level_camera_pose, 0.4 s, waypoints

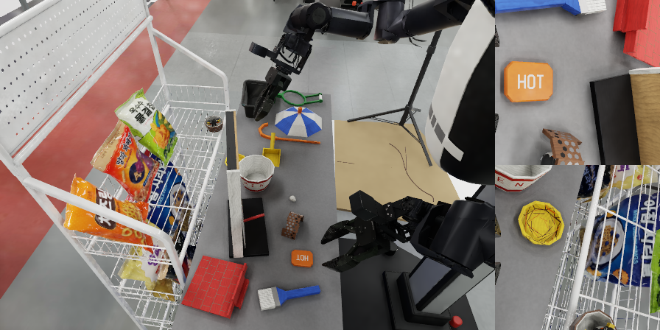R 26 632 848, -48 82 -32, -21 25 95, 24. L 188 722 391, -64 77 7, 11 1 99, 63. Camera 763, -1 71 70, 100 1 0
R507658462452582468479525595024 L547681348436577507511501599063

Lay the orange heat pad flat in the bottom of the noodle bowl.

R507658462452582468479524595024 L542686349436577507511500599062
